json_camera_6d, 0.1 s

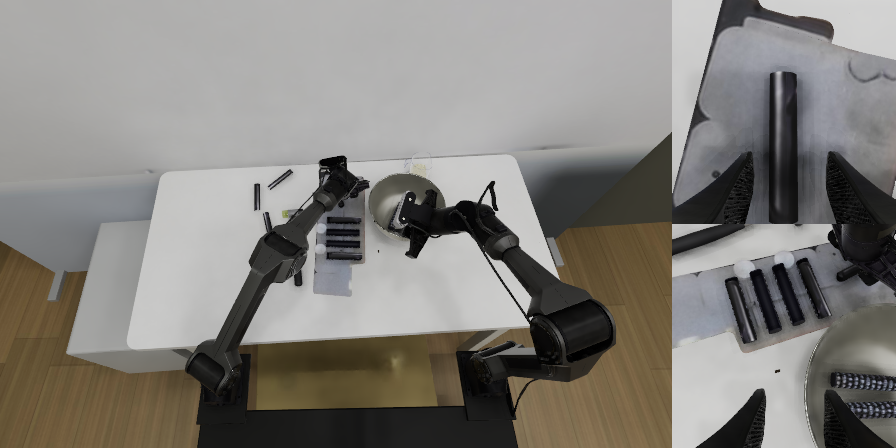R 155 4 917, -50 8 86, 37 -88 29, 29. L 13 -92 1172, -1 7 100, 98 -21 3, 44. Camera 1007, -1 -49 -87
{"right": {"position": [0.155, 0.004, 0.917], "rotation": [-0.784, -0.464, -0.413, 0.368, -0.882, 0.293], "gripper": 0.029}, "left": {"position": [0.013, -0.092, 1.172], "rotation": [-0.214, -0.974, 0.069, 0.977, -0.213, 0.026], "gripper": 0.044}}

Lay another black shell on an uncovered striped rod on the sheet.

{"right": {"position": [0.157, -0.007, 0.950], "rotation": [-0.682, -0.720, -0.130, 0.627, -0.667, 0.402], "gripper": 0.029}, "left": {"position": [0.009, -0.093, 1.187], "rotation": [-0.205, -0.976, 0.069, 0.979, -0.203, 0.031], "gripper": 0.045}}
